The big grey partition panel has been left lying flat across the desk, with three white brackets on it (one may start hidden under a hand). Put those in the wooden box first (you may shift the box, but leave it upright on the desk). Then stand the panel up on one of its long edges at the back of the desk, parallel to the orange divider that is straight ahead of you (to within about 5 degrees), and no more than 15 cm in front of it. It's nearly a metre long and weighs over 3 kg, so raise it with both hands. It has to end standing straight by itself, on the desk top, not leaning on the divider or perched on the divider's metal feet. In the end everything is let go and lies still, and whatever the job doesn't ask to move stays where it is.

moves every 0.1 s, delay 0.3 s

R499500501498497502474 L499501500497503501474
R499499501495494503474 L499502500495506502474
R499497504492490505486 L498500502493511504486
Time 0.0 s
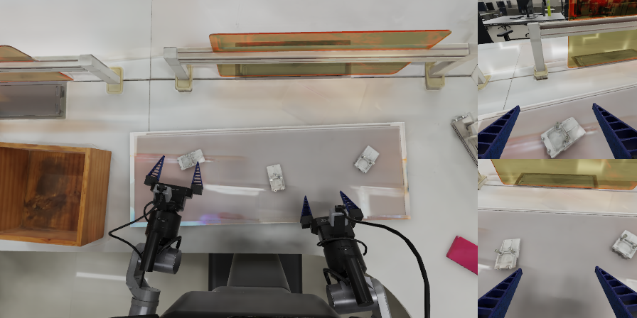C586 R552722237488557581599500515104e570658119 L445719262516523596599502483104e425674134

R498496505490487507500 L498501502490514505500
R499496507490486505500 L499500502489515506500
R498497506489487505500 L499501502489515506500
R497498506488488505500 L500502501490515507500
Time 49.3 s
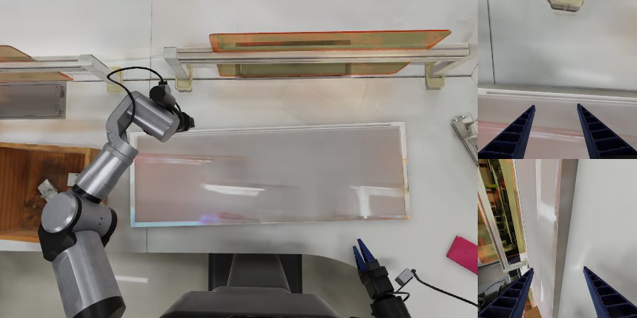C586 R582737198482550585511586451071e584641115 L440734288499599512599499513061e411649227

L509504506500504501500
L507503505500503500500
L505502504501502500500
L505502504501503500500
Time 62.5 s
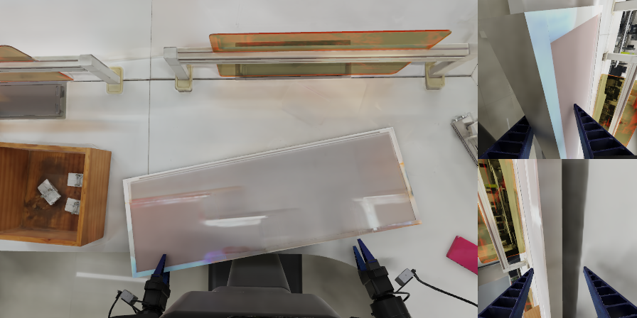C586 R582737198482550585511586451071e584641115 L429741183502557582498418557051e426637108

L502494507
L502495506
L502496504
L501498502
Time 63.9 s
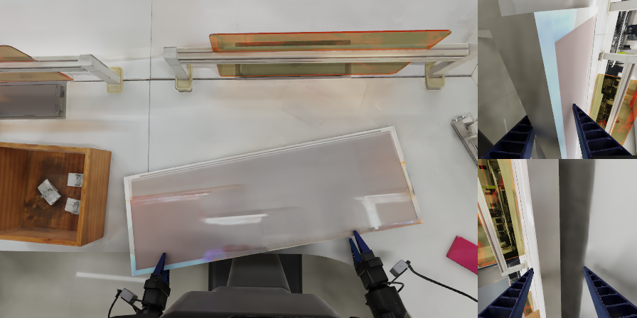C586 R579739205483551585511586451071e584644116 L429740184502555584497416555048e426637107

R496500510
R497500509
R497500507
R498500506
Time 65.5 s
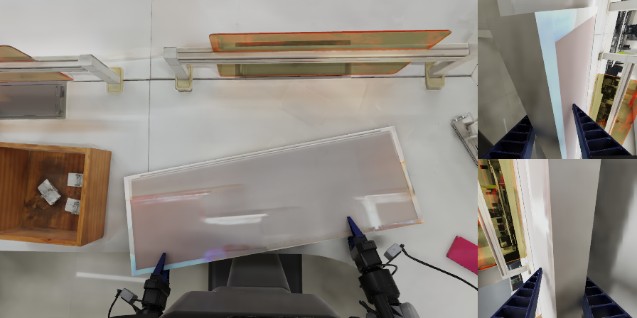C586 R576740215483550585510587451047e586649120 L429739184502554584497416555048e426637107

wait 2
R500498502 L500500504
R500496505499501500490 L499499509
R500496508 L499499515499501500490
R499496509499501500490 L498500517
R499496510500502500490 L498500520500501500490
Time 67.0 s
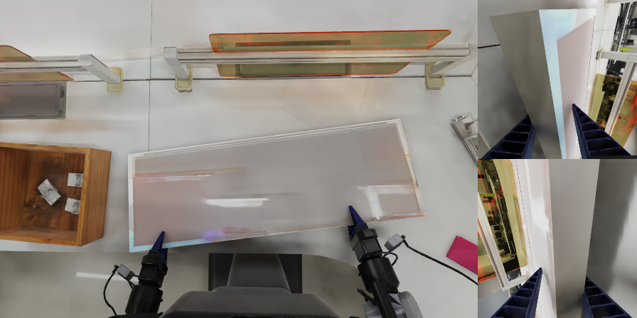C586 R576738224489554584508584447047e588649121 L428737203506556583499417556047e420641111

R498488517497502500490 L497491531497502500490
R498486518496502500490 L496489531497502500490
R498486518496502500490 L496488531497502500490
R497485519496501500490 L496487531496502500490
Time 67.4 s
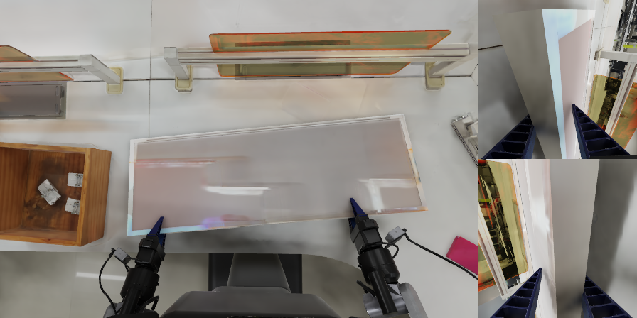C586 R576735231492558581506581442047e592649125 L427734216509559580501419559046e413644115

R497484519495501500490 L497487531495501500490
R498482519494501500490 L497485530494501500490
R497480519494501500490 L497483529493501500490
R497480519494501500490e520495526 L496482528493502501490e479510525
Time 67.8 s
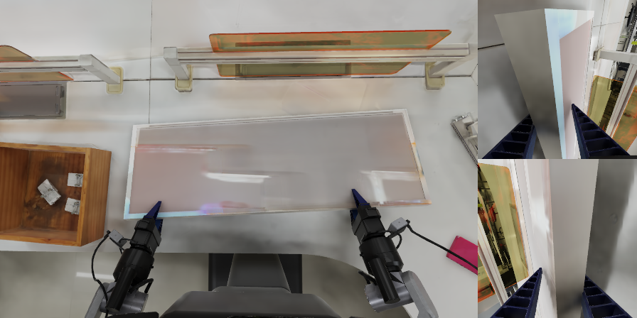C586 R576730237495564577504577436047e599647130 L427730227511563577502423564045e406646120

R497480518494501500490 L496482527493502501490e478509528
R498478519492501499490 L497481525492501500490
R498476519491500499490 L497479525491501500490
R497475519491500500490 L497478522491501501490
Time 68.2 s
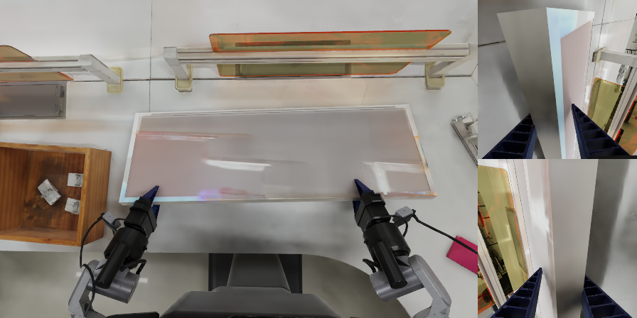C586 R576723245497572569502569428047e610643143 L427722240513572568503431572045e396650133

R497475518491500500490 L496478520491501501490
R497475519493499500490 L496477519491501501490
R497474519494499500490 L496476520492500501490
R497473522494499500490 L496475522493499500490
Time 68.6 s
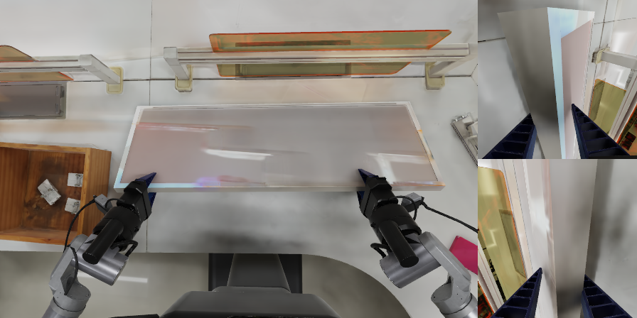C586 R576715251498581558501558419047e618638157 L427714247514580558503441580045e386650147

R497473524493499500490e502488537 L495474524493499500490
R497473526493499500490e498494536 L495475526493499500490
R497474527494500500490 L494476527493499500460
R497475528495500500490 L494477528493498501460
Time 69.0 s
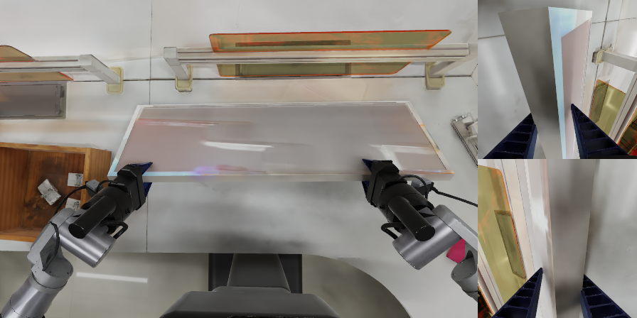C586 R576705258498589546502546411045e621629175 L427704255515588546503453588043e379644168

R497476528495500500460 L494478529494498502460
R497478529495500500460 L494480530494497501461e507496542
R497479530496500500460 L494481530494497501462
R497480531496500500462 L494482530494497501463
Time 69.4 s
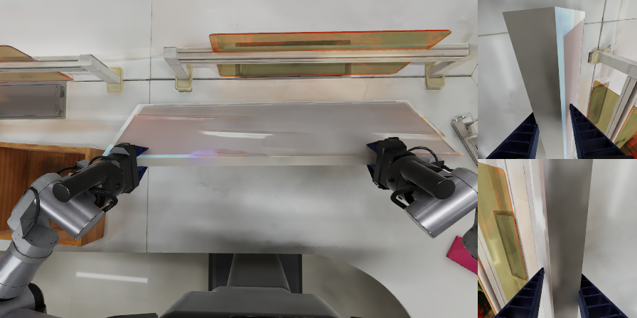C586 R576697267498593537502537407041e620629189 L427696264514592537503462592039e378639184

R497482530495500500463 L495484530494497502465
R497483531495500500464 L495485531494497502466
R497485531494501501466 L495486531493497501467
R497486531494501501467 L495488531493497501468
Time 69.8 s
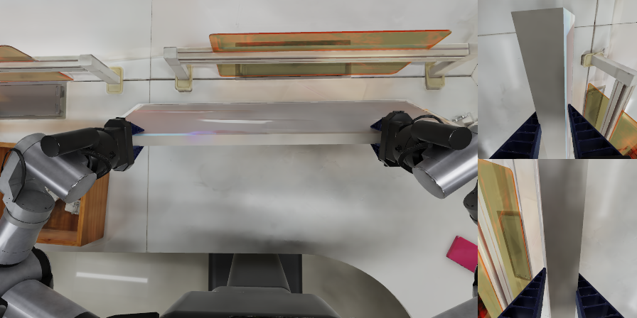C586 R576690278499596529502529404036e614631204 L426688276512595530502470595034e383637201

R497488529495500500468 L496490529493497501469e521481533
R498492519497500500469 L496493518496498501470e512481519
R498494515497501501470e487486515 L496495514496498501471
R498494516497500500471e484484516 L497496514495498501472
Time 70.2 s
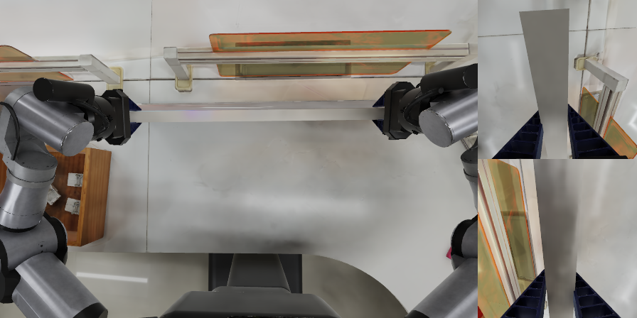C586 R576684292499598519502519402031e603629220 L426683290509598520500480598030e392633217

R498494516497500500471 L497496514495498501490
R498496510 L497497509496499500490e511486512
R498496508499500501490 L497497507497498500490e508485508
R498497508498500500490 L497498507498498501490
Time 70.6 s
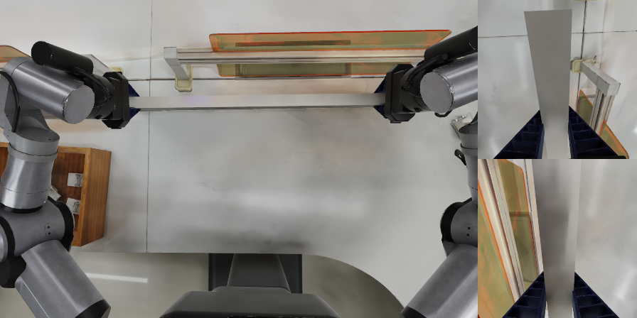C586 R575683298500599515502515401029e597625226 L426682295507598516500484599028e398629224

R499497507 L497498506498499501490
R498497506e492489506 L497498504497499501490
R498497506499500500490e491488506 L497498504
R499498504 L498498503
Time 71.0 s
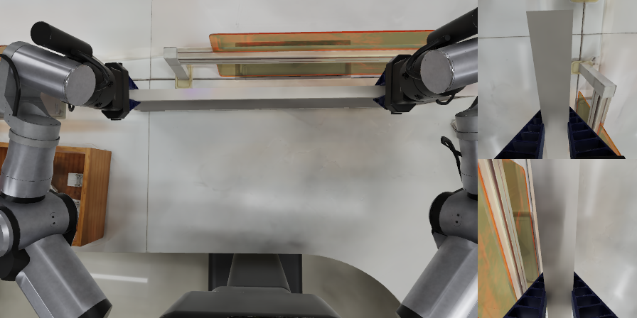C586 R575683301500599513502513401028e591623231 L425682299506599513499487599027e403625229

R499499504 L498500502e504490503
R498500505499500501490 L498501503498499500490e505490504
R499500504 L497501503
L498501500
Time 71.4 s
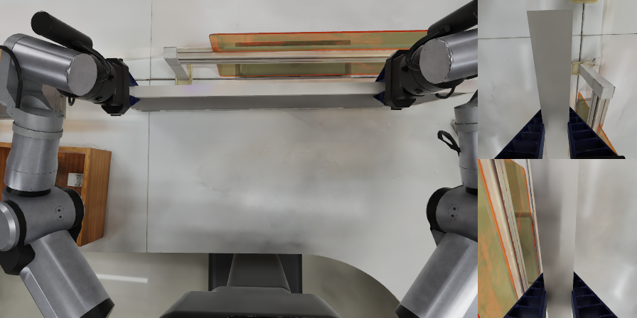C586 R575682303500599511501511401027e588620233 L425681301505599512499489599027e406623231

L498501499
L498501499
L498501499
L498501499
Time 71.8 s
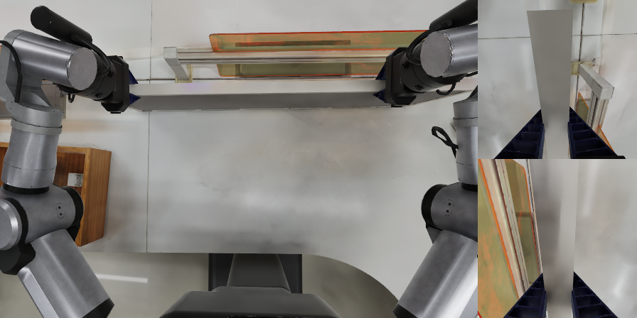C586 R575682304499599510501510401027e585620234 L425681302505599511499490599027e408621232

L498501499
L498501499
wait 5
R499501503501500500508 L498501502500499500508
R499501505 L498502504
R499501507 L498501507
R499500507 L498501507501500501500
R499500505501500500508 L499501504501500501508
R500500504 L499500504
R500500505 L499500505
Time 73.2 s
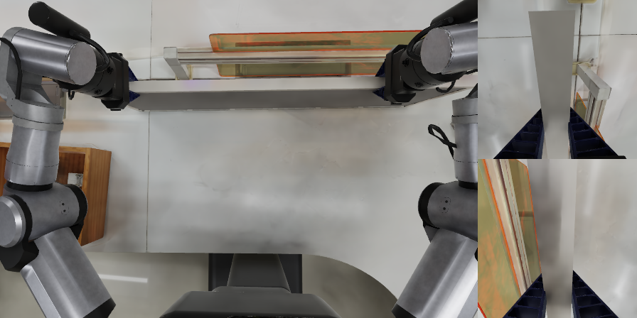C586 R575682306499599511501511401028e584619235 L425682304506599511498489599029e409621233

R500499506 L499500505501499500500
R500499506501500499508 L499500505e502494501
R500499506e495495502 L499500506501500500508e504493502
R500499504 L499500503
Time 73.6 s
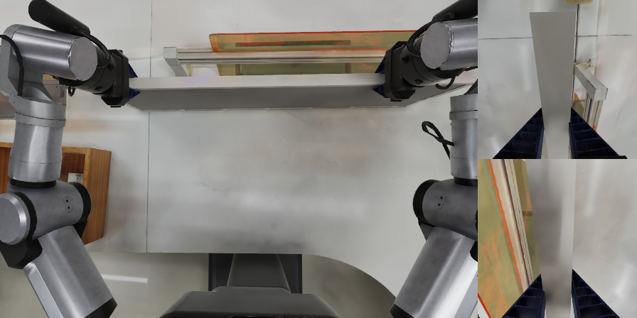C586 R575683308499599512501512401030e581619236 L425682306505599512498488599030e411620234

R500499502
hold
hold
hold
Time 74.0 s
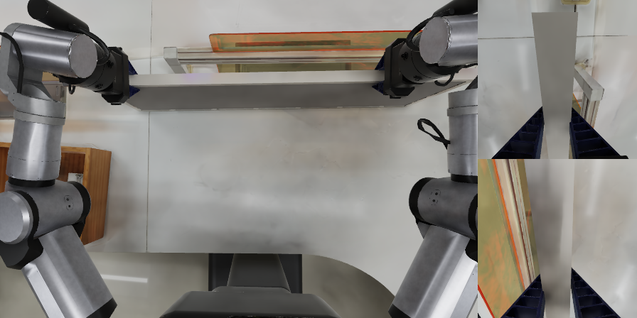C586 R575683310499599512501512401031e579617237 L425682307505599513498487599031e412619235

R500499501501500500540 L500499500500500500540
R500499501501500500540 L500499500500500500540
R502500498499500500527 L500500500500500500527
R501500498499500500508 L500500500500500500509
hold
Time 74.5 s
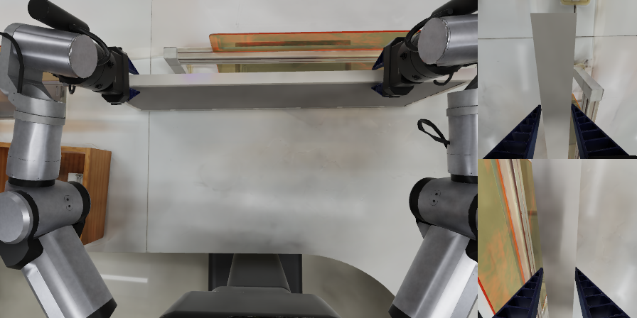C586 R574682310499599514502514401054e579617237 L425682307505599513498487599053e412619234

hold
hold
hold
R501489499 L500488499
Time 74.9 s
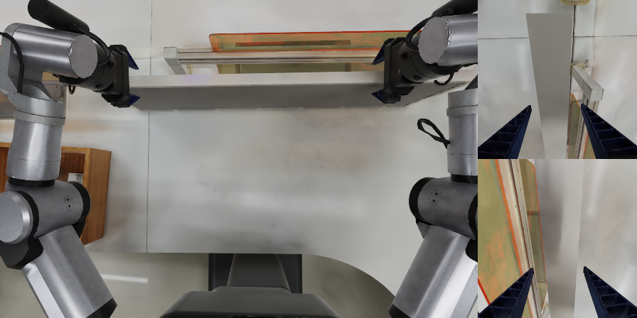C586 R574682310499599513502513401071e579617237 L425682307505599513498487599071e412618234

R500478497 L500477498
R499460497 L501460497
R498450495 L501450494
R499460486506500501500 L502460485506500499500
R500476475510500501500e566502465 L502476475510500500500
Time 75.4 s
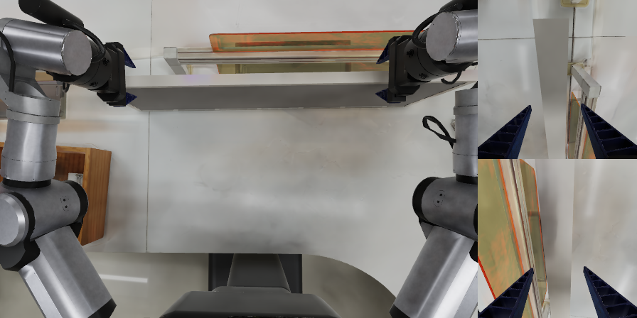C586 R575676309500599512501512401071e581615236 L424675306504599513498488599071e411616234

R501489465511498499500e569504455 L501491467510502502500
R497494465511497499500e555500456 L505497470509503501500
R497499473508497499500e535499467 L504500477507502500500e474492469
R498500480506498499500 L503500482506502500500e481490474
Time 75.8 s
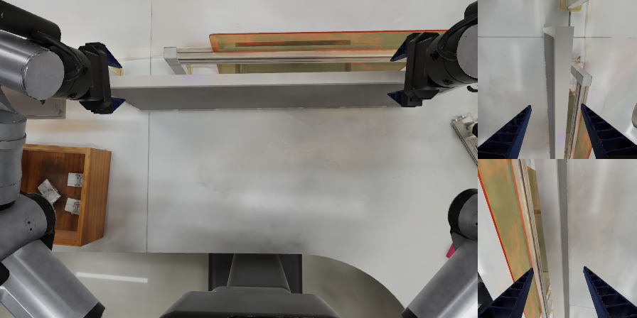C586 R576662303499598521499521402071e593610229 L424661299505597522495478598071e400611226

R498499484505499500500 L501500484505501501500
R499499487504499500500 L502501486503501501500
R499499490503499500500 L502500489503501501500
R499499492503499500500 L502500492
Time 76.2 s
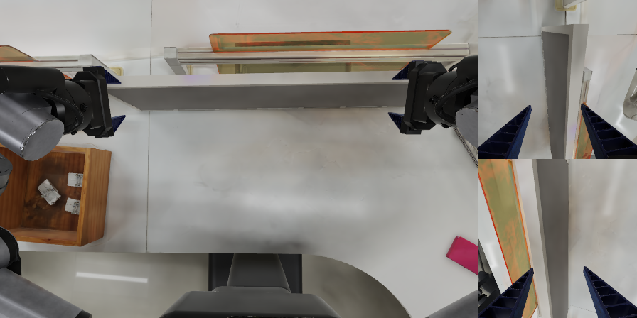C586 R575661292500595532501532405071e608610215 L424660290505594532497468595071e388608213

R498499493 L501500493502500500500
R498500494502499501500 L501500494
R499500495 L501500493502501500500
R500500494502500500500 L502499494
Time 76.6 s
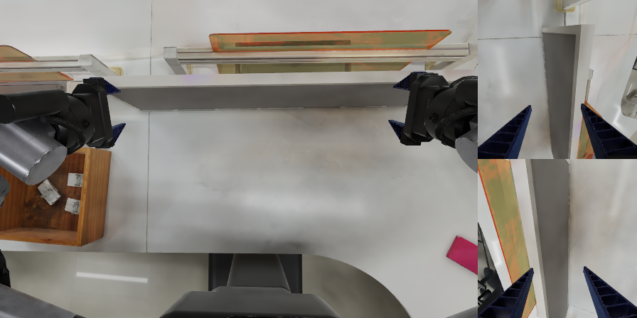C586 R575661288500593536501536407071e612608209 L425660286504593536498464593071e385607207

R499499494 L501500493502500500500
R499499496 L501500496
R499499498 L501501498
hold
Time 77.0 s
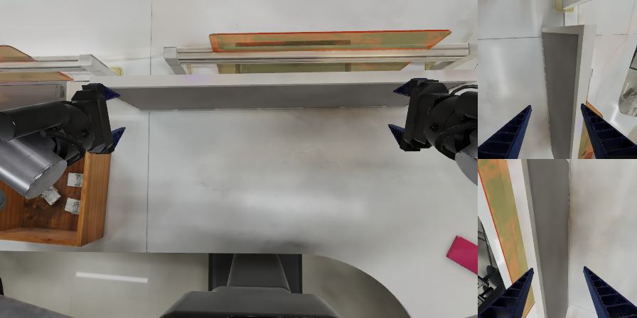C586 R575660286499592539501539408071e614607205 L425659284504592539498461592071e383605204

hold
hold
hold
hold
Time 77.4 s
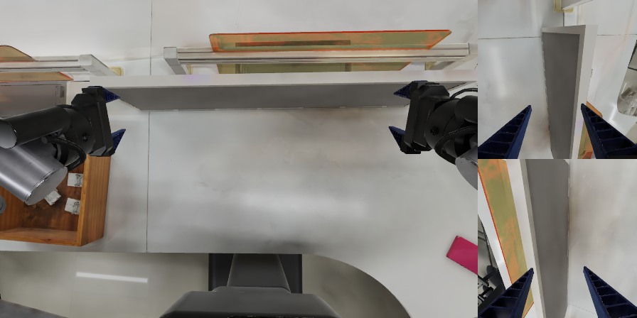C586 R575660285499592539502539408071e614606204 L425659283504592540498460592071e382605202

hold
hold
hold
hold
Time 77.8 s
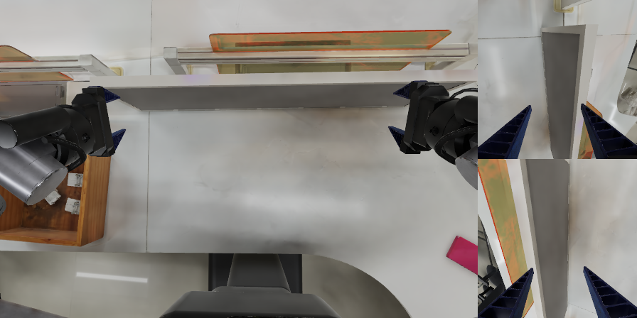C586 R575660285499592539502539408071e614606204 L425659283504592540498460592071e382605202

hold
hold
hold
hold
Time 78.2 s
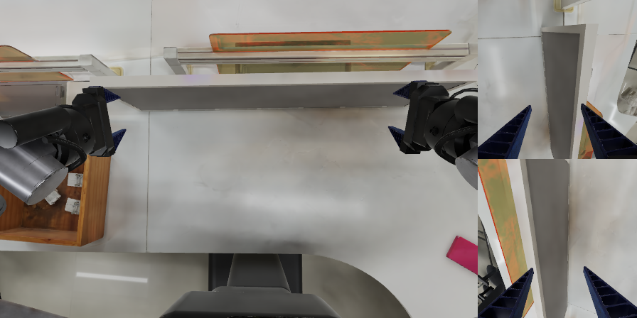C586 R575660285499592539502539408071e614606204 L425659283504592540498460592071e382605203

hold
hold
hold
hold
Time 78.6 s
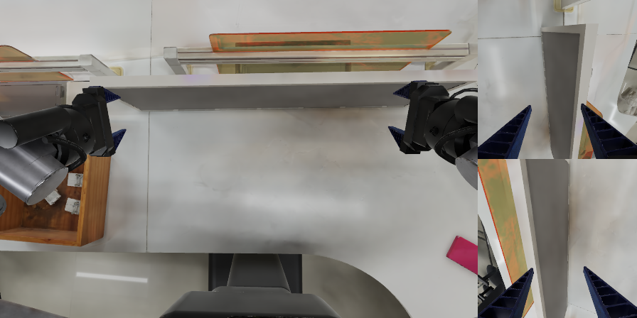C586 R575660285499592539502539408071e614606204 L425659283504592540498460592071e382605203

done
